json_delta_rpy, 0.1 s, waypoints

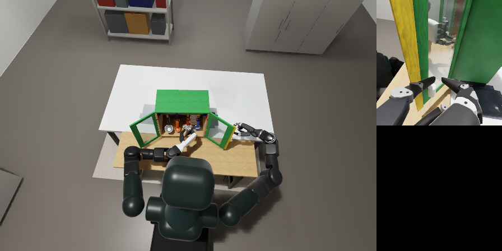R 498 -262 230, -14 92 -38, 98 18 8, 9, tips 20 77 203, 16 109 200, 3 69 135, -20 76 137, -43 84 138. L 512 11 164, 95 14 -26, 17 -98 7, 37, tips 6 85 185, 10 142 181, 20 97 133, 42 104 129, 65 111 125. Camera -82 -16 1277, 49 2 -87, 9 -100 2

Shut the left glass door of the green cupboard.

{"right": {"position": {"x": -0.2, "y": 0.2, "z": -0.6}, "rotation": {"roll": -0.5, "pitch": 0.1, "yaw": -0.1}, "grip": 0.07, "thumb": {"thumb_x": 0.0, "thumb_y": -0.3, "thumb_z": 0.1}, "index": {"index_x": 0.0, "index_y": 0.2, "index_z": 0.1}, "little": {"little_x": 0.0, "little_y": 0.0, "little_z": -0.1}}, "left": {"position": {"x": -18.6, "y": 4.6, "z": 8.1}, "rotation": {"roll": -7.7, "pitch": 10.4, "yaw": 1.9}, "grip": 0.40, "thumb": {"thumb_x": 0.1, "thumb_y": 0.8, "thumb_z": -0.2}, "index": {"index_x": 0.0, "index_y": 0.2, "index_z": 0.0}, "little": {"little_x": 0.0, "little_y": 0.0, "little_z": -0.1}}}
